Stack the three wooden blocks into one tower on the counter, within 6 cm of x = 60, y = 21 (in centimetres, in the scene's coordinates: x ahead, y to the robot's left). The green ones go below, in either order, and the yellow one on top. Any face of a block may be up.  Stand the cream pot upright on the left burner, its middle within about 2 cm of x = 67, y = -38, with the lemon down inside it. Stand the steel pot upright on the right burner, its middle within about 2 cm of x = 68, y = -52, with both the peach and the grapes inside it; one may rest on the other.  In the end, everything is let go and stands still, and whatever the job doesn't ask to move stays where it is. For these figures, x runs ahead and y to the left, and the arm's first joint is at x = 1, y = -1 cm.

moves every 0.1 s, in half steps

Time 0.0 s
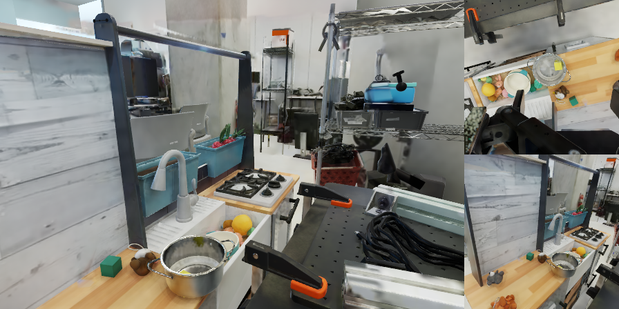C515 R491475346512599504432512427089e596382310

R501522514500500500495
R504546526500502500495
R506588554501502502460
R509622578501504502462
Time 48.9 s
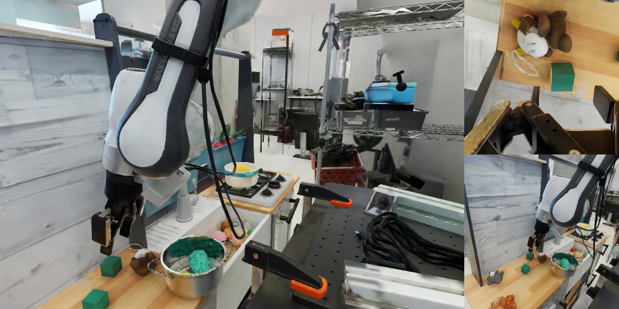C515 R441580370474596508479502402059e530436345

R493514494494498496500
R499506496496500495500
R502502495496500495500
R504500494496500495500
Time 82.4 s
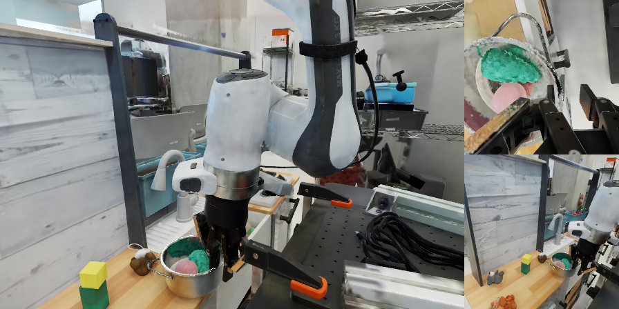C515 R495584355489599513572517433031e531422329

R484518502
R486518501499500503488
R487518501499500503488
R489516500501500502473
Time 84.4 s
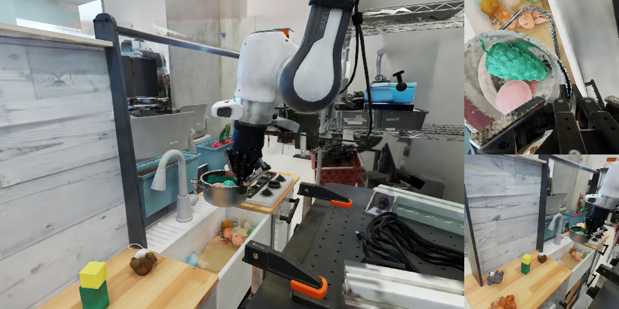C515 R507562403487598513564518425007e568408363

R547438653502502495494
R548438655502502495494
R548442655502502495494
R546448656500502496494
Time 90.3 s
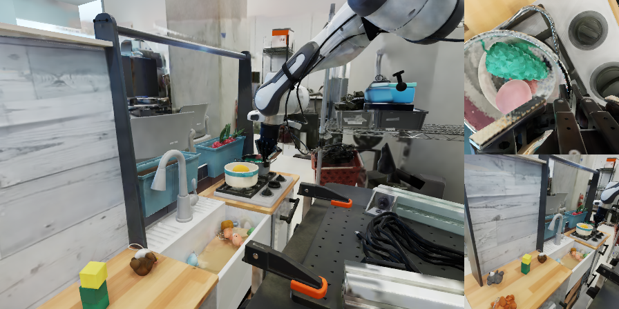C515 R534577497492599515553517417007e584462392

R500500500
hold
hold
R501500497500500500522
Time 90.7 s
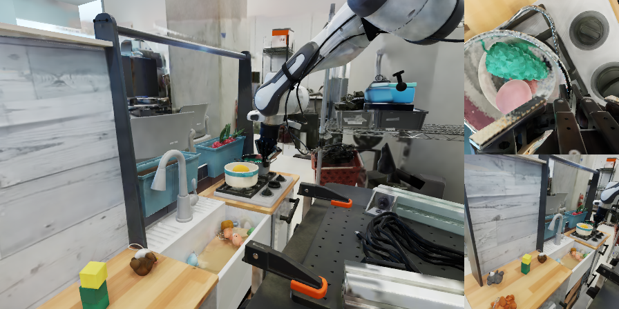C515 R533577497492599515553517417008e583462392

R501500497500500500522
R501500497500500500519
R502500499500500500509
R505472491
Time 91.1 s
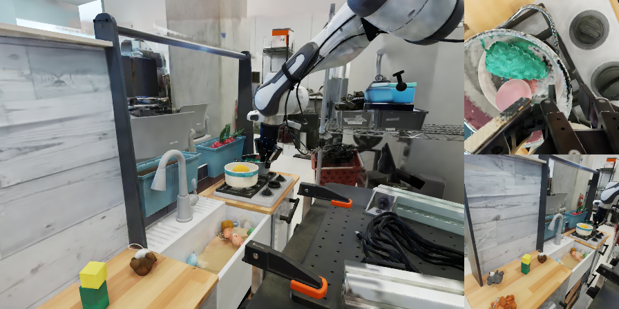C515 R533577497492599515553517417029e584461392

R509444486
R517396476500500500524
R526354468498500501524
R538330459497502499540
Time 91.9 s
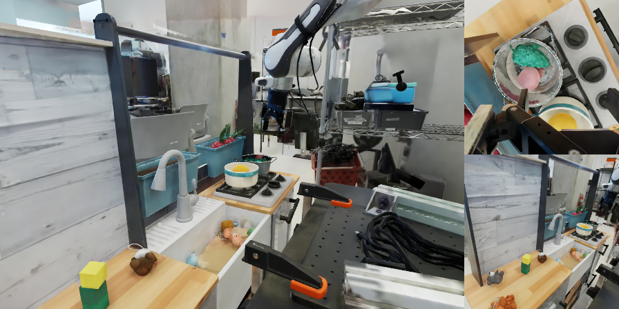C515 R539547497490598518553520417081e591436388

R537498447492498497507
R523506459495498498500
R512502470
R507494480
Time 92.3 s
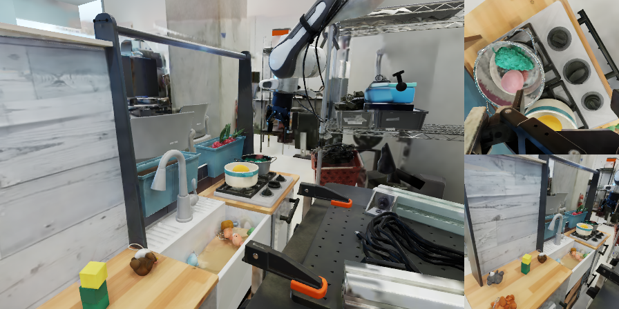C515 R543549492492599514553516417089e593433387

R505486485
R506484489
R506482489
R505484490
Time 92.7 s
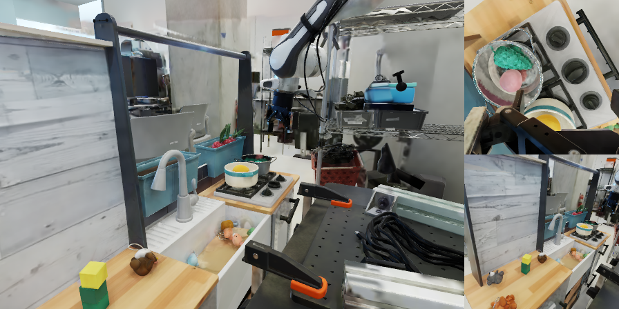C515 R544548491492599515553517417089e593431387

R503490492
R500496496
hold
R498504501
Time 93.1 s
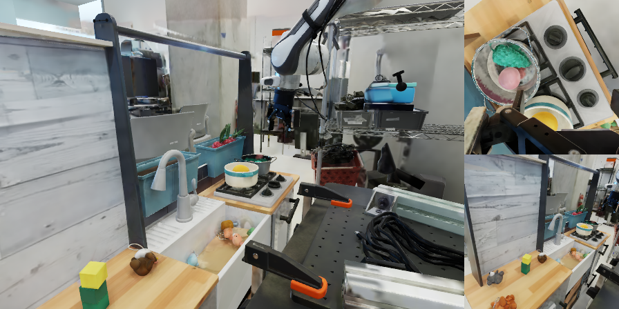C515 R544547490492599515553517417089e594429386

R499504503
R500502504
R500502504
R500502504
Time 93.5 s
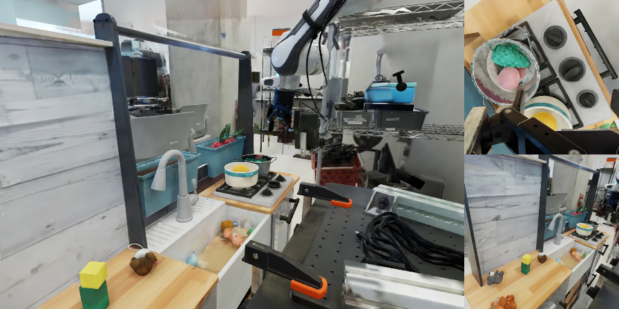C515 R544547490492599515554517417089e594429386

R500502504
R500502504
R500502504
R498502505
R497502503
R497502503
R497502503
R500502504
R500502504
R499504503
R499504503
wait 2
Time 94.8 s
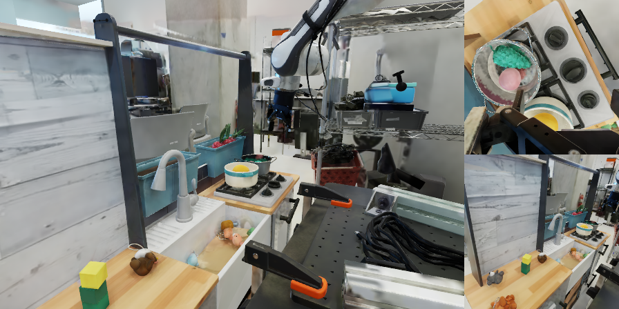C515 R544547490492599515553517417089e594430386

hold
hold
hold
hold
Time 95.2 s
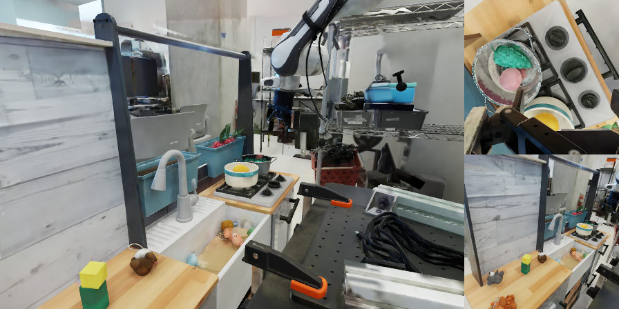C515 R544547490492599515553517417089e594430386

hold
hold
hold
hold
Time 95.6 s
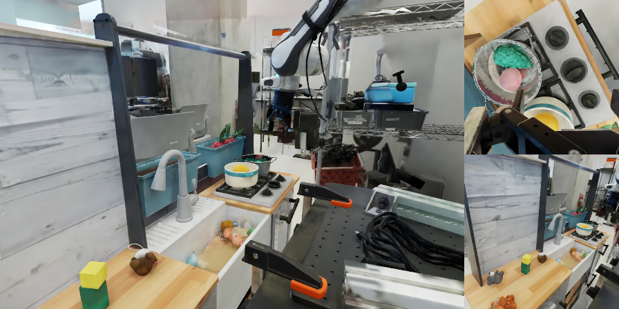C515 R544547490492599515553517417089e594430386

hold
hold
hold
hold
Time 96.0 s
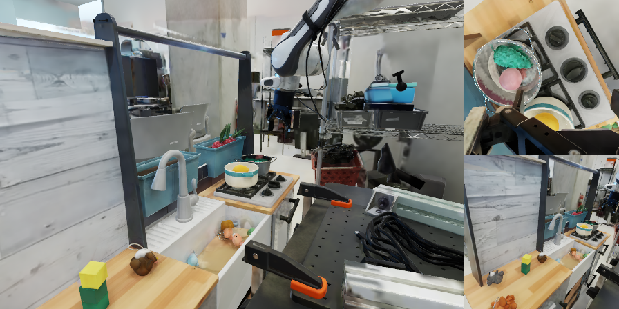C515 R544547490492599515553517417089e594430386

done
